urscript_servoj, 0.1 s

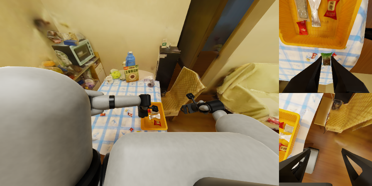R joints 26 44 24 -135 23 70 -24, 429 -331 148, 48 13 -87, 26 -97 0, 89. L joints -43 30 -79 -114 -1 77 -41, 364 38 145, -1 1 -100, -100 -6 1, 25. Torso joints 707. Base. Camera 66 61 711, 69 0 -72, 0 -100 0
servoj([0.4571, 0.7765, 0.4129, -2.3649, 0.4049, 1.2193, -0.4248]) # right
rq_move(2) # right
servoj([-0.7545, 0.5322, -1.3727, -1.9921, -0.0088, 1.3449, -0.7076]) # left
rq_move(183) # left
set_torso([0.707])
set_base([0.000, 0.000, 0.0000])

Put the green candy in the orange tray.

servoj([-0.7254, 0.3682, -1.4070, -1.8590, 0.0049, 1.3395, -0.6462]) # left
rq_move(194) # left
